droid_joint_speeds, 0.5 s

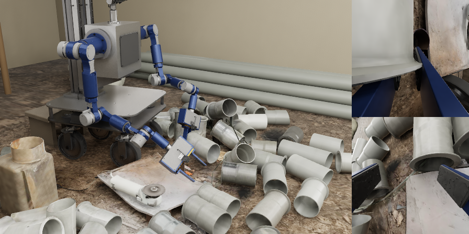R joints -92 93 107 -82 32 37 0, 581 -315 156, 76 13 -63, -34 -75 -57, 86. L joints -104 -101 129 -73 -28 68 -14, 408 14 147, 1 -58 -82, -36 -77 53, 14. Camera 999 -1733 967, -33 88 -34, 94 35 0

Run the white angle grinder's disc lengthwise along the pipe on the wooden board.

[0.00, 0.00, 0.00, 0.00, 0.00, 0.00, 0.00, 0.00, -0.09, -0.24, 0.05, 0.18, -0.01, 0.02, -0.12, 1.00]
